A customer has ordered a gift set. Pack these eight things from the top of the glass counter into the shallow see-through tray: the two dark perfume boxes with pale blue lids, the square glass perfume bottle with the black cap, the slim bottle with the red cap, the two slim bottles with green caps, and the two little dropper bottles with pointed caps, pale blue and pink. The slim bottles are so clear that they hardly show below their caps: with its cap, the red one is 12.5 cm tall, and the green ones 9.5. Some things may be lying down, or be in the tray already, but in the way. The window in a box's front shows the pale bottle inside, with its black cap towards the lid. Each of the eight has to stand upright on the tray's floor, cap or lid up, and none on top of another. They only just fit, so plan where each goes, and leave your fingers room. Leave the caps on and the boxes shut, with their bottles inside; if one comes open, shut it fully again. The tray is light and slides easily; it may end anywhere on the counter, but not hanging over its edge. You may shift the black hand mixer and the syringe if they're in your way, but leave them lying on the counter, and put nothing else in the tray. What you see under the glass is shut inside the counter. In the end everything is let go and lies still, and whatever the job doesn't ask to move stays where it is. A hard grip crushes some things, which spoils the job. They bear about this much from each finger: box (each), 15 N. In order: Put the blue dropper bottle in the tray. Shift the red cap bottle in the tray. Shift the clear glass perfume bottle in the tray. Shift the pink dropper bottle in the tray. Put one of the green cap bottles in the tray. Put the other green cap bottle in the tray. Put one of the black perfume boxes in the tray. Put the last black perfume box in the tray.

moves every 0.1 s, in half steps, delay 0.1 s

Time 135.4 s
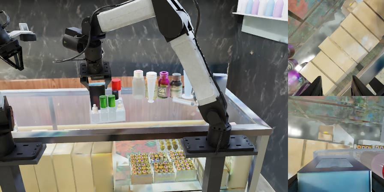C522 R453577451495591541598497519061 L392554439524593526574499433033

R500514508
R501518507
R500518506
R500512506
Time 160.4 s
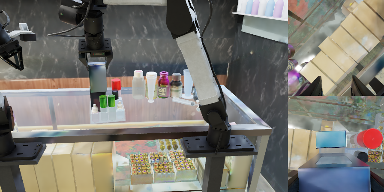C522 R456555442493591541598499519060 L392554439524593526575499433033

R497510500
R496510501
R496510501
R496510501
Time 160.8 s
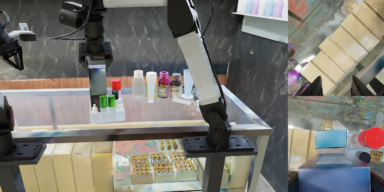C522 R456558442493591541598499519060 L392554439524593526575499433033

R499512501501500499500
R499512501
R499512501
R499516501
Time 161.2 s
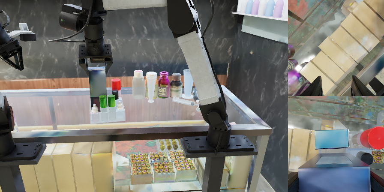C522 R456560442493591541598499519060 L392554439524593526575499433033

R499516501
R499514501
R499514501
R497512503
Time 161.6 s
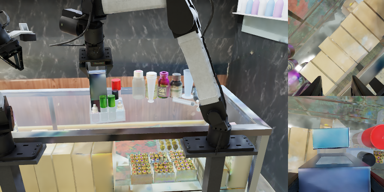C522 R456563441494591540598498519060 L392554439524593526575499433033

R499510501
R499510501
R499510501
R499510501
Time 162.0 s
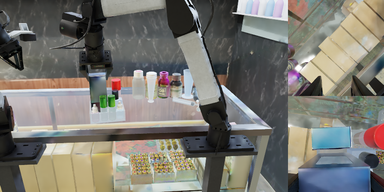C522 R456565441494591540598498519060 L392554439524593526575499433033

R500512503
R499512504
R499510504
R497510503
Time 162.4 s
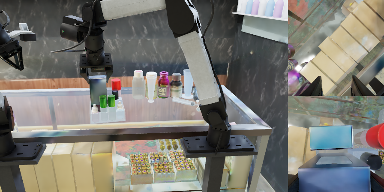C522 R456568441494591540598498519060 L392554439524593526575499433033

R497512503
R500512503
R500512503501500499500
R500512503
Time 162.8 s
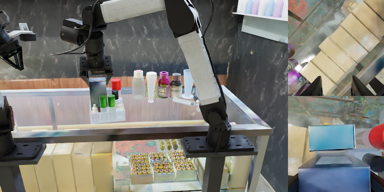C522 R456570441494591541598498519060 L392554439524593526575499433033

R500512503
R500516503
R500518503
R497516503
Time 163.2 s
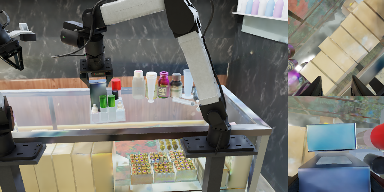C522 R456571441494591541598498519060 L392554439524593526575499433033

R500518503
R500520503
R500520503
R499518504
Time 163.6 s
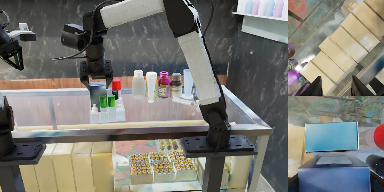C522 R456574441494591541598498519060 L392554439524593526575499433033

R496518504
R497518506
R499522504499498496500
R497524506
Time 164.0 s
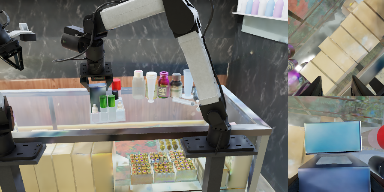C522 R455575442493591541598499519060 L392554439524593526575499433033

R499524504
R501530504499500493500
R501536504499500493500
R501536504499500493500
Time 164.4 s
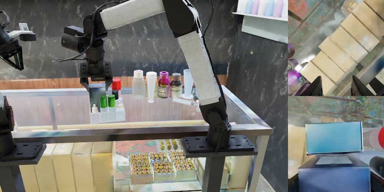C522 R455575442492591541598500519060 L392554439524593526575499433033

R501534504499500493500
R501530504499500493500
R501528504499500493500
R501528504499500493500
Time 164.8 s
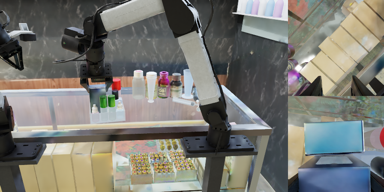C522 R455576442492591541598500519060 L392554439524593526575499433033

R501528504499500493500
R501528504499500493500
R501522504499498493500
R501512501
hold
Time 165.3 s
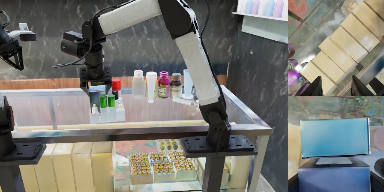C522 R455579442494591540598498519060 L392554439524593526575499433033

hold
hold
R501502501
R501504501
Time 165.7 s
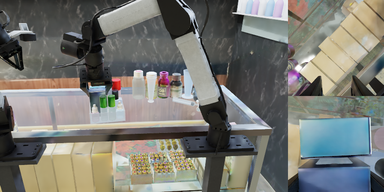C522 R455580442494591540598497520060 L392554439524593526575499433033

R500504500500500500507
R501504499500500500507
R501504499500500500505
R503504500
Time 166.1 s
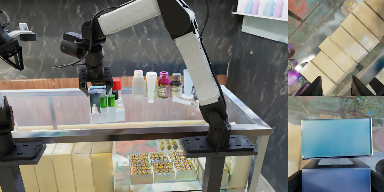C522 R454580442494591540598498520066 L392554439524593526575499433033

R506504500
R504504499
R504484499
R501464499
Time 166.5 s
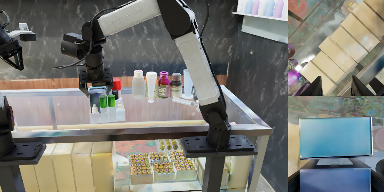C522 R455580442494591540598497520067 L392554439524593526575499433033

R500450500
R499440501
R507426499
R516416496
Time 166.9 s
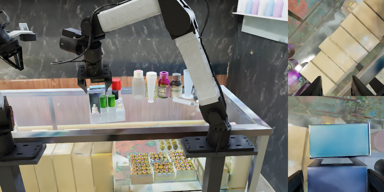C522 R454576442493591541598498520067 L392554439524593526575499433033

R545402489
R576392483
R613388475497500500500
R634386471
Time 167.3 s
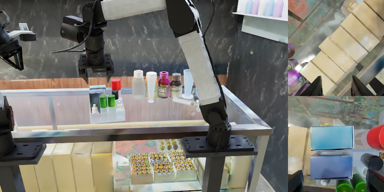C522 R457565441492591541598499521067 L392554439524593526575499433033

R609424479
R568462486496500496500
R534494492494500494500
R524506493493500493500
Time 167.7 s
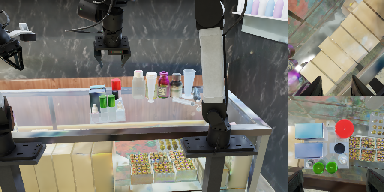C522 R470553439490590542598502520067 L392554439524593526575499433033

R520498494494500494500
R518496493494500497500
R514494494
R509494494
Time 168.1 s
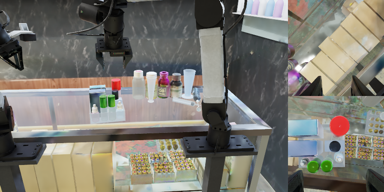C522 R472554439493591541598499520067 L392554439524593526575499433033

R506492494
R503490497
R501492499
R500494500
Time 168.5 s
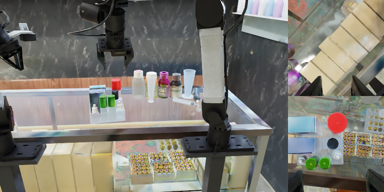C522 R473553438493592540598499520067 L392554439524593526575499433033

hold
hold
hold
hold
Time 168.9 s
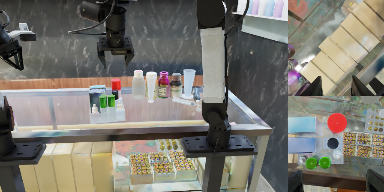C522 R473553438492591540598500520067 L392554439524593526575499433033

hold
hold
hold
hold
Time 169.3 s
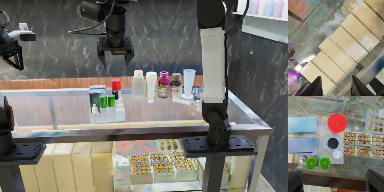C522 R473553438492591540598500520067 L392554439524593526575499433033

hold
hold
hold
hold
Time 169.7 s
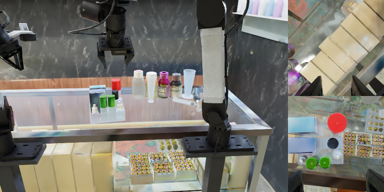C522 R473553438492591540598500520067 L392554439524593526575499433033

hold
hold
hold
hold
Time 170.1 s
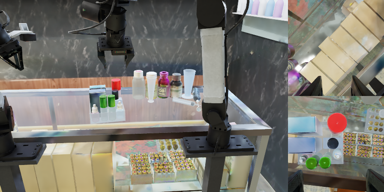C522 R473553438492591540598500520067 L392554439524593526575499433033

done
